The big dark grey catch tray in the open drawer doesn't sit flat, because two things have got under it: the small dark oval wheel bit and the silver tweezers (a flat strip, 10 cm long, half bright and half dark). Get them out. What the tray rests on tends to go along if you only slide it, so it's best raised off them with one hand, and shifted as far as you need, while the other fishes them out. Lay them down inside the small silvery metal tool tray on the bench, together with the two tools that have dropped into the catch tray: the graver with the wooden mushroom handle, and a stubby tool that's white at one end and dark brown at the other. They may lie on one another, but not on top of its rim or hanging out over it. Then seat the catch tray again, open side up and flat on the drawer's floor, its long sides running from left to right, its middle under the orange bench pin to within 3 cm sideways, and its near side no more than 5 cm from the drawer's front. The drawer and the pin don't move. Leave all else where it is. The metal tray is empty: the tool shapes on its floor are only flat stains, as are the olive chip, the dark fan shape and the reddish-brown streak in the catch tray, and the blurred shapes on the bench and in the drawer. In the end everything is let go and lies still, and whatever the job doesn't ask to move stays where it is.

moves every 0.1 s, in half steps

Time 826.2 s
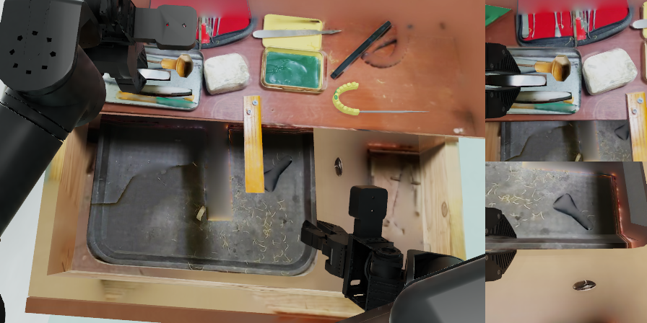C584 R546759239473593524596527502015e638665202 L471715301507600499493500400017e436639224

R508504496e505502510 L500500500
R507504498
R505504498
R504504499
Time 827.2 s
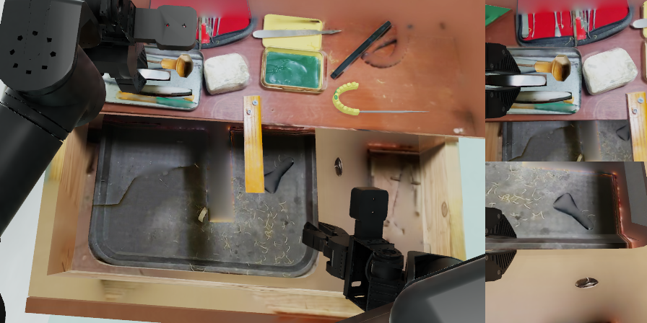C584 R547760239474594524596526503015e639666203 L471715301507600500492500400018e436639224

R500506500
R500504500500500500516 L500498500500500500505
R498500499500500500516
R499492504494500500525 L500472500
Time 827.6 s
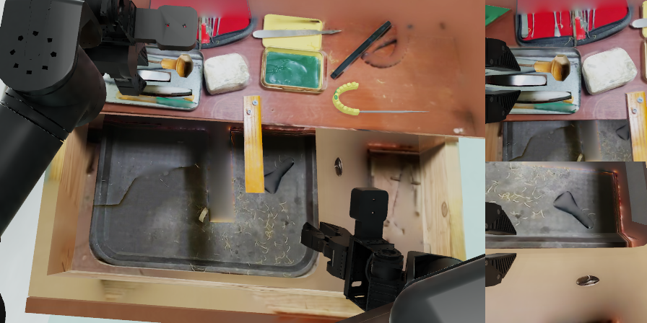C584 R548761239475594524597525503024e639666203 L471715301507600500492500400026e436639224

R498486506489500502518 L500448500
R501466526487500506511 L501448475516492487500
R506450530485500507500 L502462441529486474500
R525436549490500505500 L508482403525480471500
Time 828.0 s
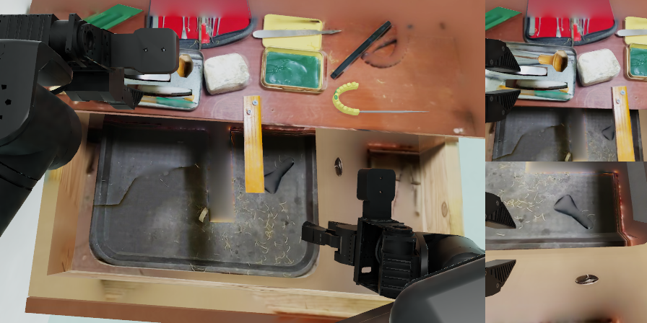C584 R549754240473596511596528500041e644665208 L472705293519597513501513401025e428635208

R543432556495500502500 L523488389520476469500
R560426562493502502500 L537490388512472468500
R568422559487500502500 L545488393505468470500
R575422563487498502500 L561488407498466470506
